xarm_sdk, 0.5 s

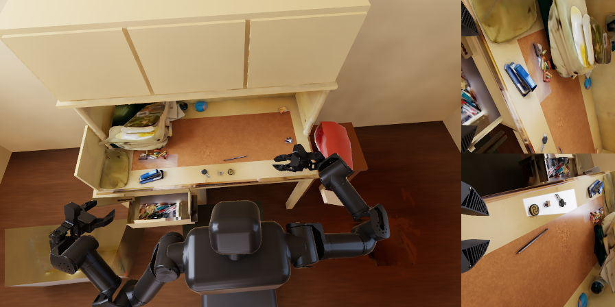R 437 -243 137, 28 75 -59, 94 -35 0, 29. L 262 550 214, 71 -39 -58, -48 -88 1, 94. Camera -100 8 1306, 46 -2 -89, -8 -100 -2
right.set_servo_cartesian([437.2, -242.9, 136.9, 179.6, -53.6, 69.9])
right.set_gripper_position(258)
left.set_servo_cartesian([262.3, 549.5, 213.7, 178.9, -54.5, -27.6])
left.set_gripper_position(850)

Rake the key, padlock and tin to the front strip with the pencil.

finish()
